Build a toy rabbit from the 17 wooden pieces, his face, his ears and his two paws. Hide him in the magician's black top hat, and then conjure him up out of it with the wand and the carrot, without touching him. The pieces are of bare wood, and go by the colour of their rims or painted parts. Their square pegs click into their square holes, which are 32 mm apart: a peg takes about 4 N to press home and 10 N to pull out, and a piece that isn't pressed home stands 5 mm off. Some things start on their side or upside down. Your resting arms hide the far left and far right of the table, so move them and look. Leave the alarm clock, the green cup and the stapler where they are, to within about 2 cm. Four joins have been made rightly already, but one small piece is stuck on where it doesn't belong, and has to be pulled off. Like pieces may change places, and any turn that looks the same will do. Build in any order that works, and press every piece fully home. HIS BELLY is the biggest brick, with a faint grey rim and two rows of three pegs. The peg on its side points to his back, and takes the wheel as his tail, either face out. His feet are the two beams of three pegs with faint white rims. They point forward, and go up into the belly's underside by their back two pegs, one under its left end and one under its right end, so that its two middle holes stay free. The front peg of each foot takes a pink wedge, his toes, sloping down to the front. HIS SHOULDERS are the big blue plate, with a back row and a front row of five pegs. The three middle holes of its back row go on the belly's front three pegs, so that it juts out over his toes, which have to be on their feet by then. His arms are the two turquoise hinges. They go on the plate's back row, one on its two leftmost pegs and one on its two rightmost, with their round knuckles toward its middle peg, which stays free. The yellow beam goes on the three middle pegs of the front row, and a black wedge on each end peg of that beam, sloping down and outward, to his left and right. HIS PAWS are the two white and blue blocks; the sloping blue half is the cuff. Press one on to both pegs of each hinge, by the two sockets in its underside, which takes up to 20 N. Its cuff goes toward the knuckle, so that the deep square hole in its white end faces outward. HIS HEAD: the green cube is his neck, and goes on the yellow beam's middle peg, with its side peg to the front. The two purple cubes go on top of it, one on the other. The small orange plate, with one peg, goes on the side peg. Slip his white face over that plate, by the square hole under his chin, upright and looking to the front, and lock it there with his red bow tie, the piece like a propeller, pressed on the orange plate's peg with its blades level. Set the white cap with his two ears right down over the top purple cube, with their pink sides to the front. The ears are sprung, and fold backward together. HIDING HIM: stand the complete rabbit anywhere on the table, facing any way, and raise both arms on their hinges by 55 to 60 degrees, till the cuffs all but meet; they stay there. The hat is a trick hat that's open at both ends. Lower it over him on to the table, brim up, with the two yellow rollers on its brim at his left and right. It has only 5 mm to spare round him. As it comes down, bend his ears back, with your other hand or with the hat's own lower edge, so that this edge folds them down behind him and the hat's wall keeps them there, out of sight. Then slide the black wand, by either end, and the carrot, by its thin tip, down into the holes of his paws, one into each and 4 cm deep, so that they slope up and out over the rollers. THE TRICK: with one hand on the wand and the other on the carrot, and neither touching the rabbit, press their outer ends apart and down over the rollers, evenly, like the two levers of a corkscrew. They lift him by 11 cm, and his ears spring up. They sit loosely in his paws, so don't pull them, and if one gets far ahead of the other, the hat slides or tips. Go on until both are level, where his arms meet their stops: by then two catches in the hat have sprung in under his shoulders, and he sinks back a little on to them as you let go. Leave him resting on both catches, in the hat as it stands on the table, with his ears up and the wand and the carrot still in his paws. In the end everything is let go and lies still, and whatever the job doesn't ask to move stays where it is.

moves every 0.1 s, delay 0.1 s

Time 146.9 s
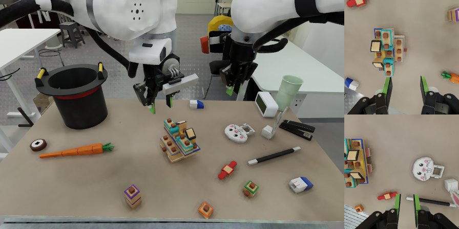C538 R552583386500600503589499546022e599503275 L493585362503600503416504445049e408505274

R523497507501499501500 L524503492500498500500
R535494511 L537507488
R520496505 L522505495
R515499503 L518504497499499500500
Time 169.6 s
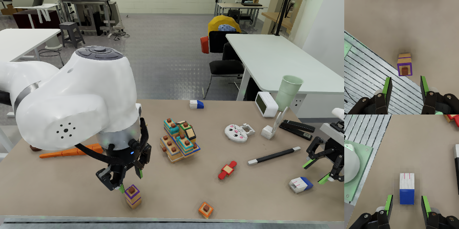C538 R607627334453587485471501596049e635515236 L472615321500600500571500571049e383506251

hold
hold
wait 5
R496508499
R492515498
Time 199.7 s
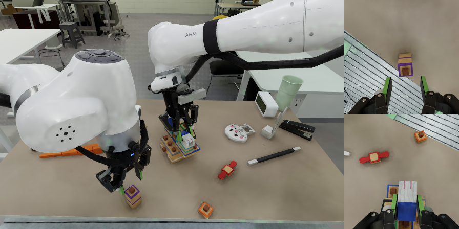C538 R511612359524586455412500452031e587526320 L473615321500600500571500571049e383506251

R500509501502500500490
R500509501502500502490
R500509501500500503490
R500509501498500502490e508508510
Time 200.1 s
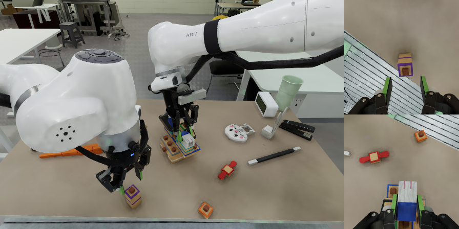C538 R511612359523587456412500452031e588526321 L473615321500600500571500571049e383506251

R500509501498500499490e503513514
R500509501498500497490
R499509501501500498490
R500509501503500500490
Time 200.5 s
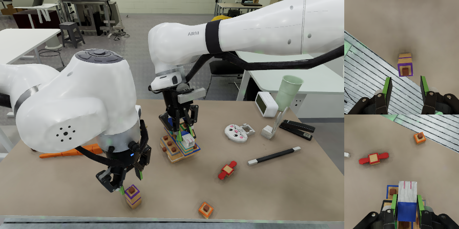C538 R511612359525585453412500452031e588528323 L473615321500600500571500571049e383506251

R500509502503500501490
R500509501
R500509501
R500509501
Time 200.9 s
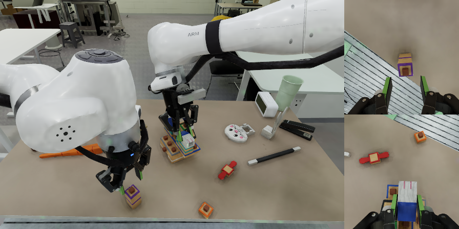C538 R511612359525586455412500452031e588527322 L473615321500600500571500571049e383506252

R500509501
R500509501
R500509501
R500509501
R500509501
R500509501
R500509501
R500509501
R500509501
R500505501 L500509500499499500500
R500500500 L500518500
R500500500500500500514 L500520501
R500500500500500500509 L500516501
R500500500500500500509 L500515500
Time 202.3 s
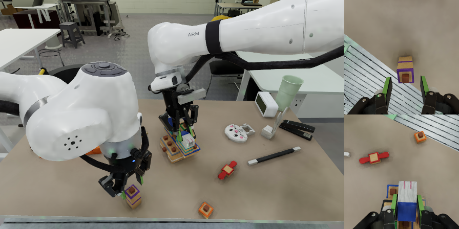C538 R511612359525586455412500452037e589528322 L472622321500600499570501571049e386505254

Re505504505 L500520500
R497488507501501500509e500506506 L500519500
R494476513501501499509 L500514501
R504470507506506497507 L500508500
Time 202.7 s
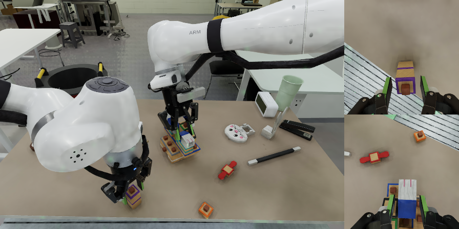C538 R510608362524586455411500453050e590526321 L472629320500600499570501571049e389505257

R515475497512511494500 L500507500
R527484486514513495500 L501503500501500500460
R529488481513514496500 L500501501501500500460
R517497487507508498500 L500500500500500500460
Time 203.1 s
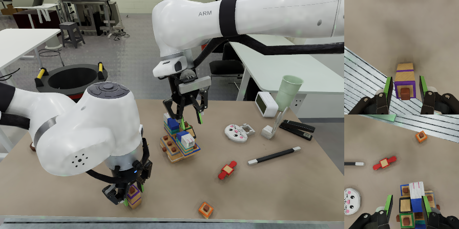C538 R518598359524591467405515472049e592517309 L473630320500600500570500571037e390504257

R514500483507507498500 L499500501500500500463
R516501477510512498500 L499500501500500500468
R516501482509508498500 L499500501500500500468
R510502479508506498500 L500500500500500500468
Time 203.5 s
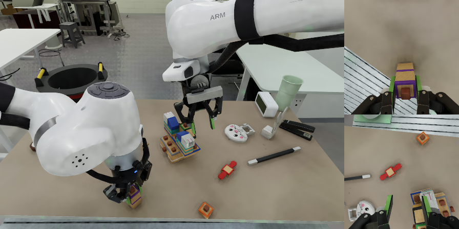C538 R525598351525594476403521485049e590507287 L472630321500600500570500571031e390504257

R503502487504507500500
R515505484508510499500
R508505484506506499500
R509504479509507500500 L500496500
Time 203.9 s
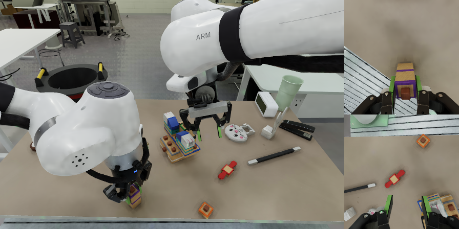C538 R528598344524595481403524498049e578507261 L472630321500600500570500571031e390504257

R512507475510513500500 L500493500
R512506482508509500500e497510456 L500493500
R508508478508508499500 L500489500
R509509477509513501500 L500484500
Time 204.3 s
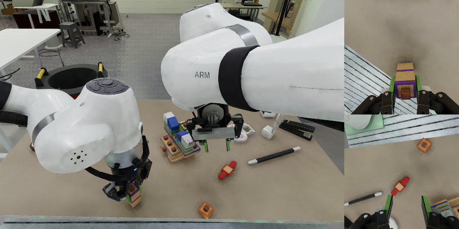C538 R531600336522597489404524516049e574512238 L473628321500600500570500571031e388505256

R511506482508508501500 L499486500
R506509476509508500500 L499486499
R506512475509513501500 L499485500
R507510483507508501500 L500486500
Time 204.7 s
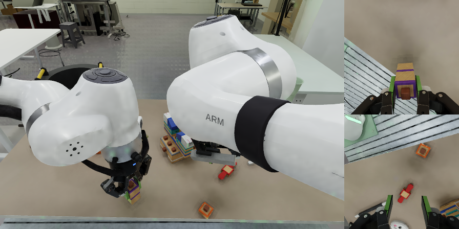C538 R534603326520598498408520534049e576519223 L473621320500600500570500571031e386505254

R503513479509508501500 L499493500
R499516478510514502500 L499502500
R502514484508509501500e513516476
R499514484508507501500e515515479
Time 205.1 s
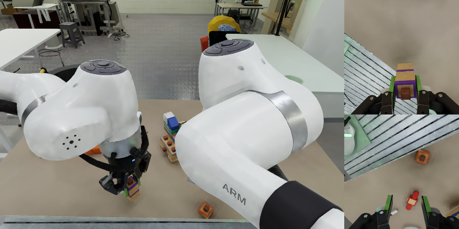C538 R534608317520598509413514547049e580528210 L473620320499600500570501571031e385506253

R496514487506510503500
R497516487507509502500
R499511491505505500500
R500510496503504501500
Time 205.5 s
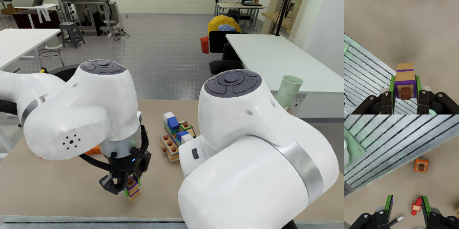C538 R533613312519597515419507558049e584534203 L473620320500600500570501571031e385506253

R501511500502505501500
R501513500504504501500
R501511498504503500500
R502508498503502501500
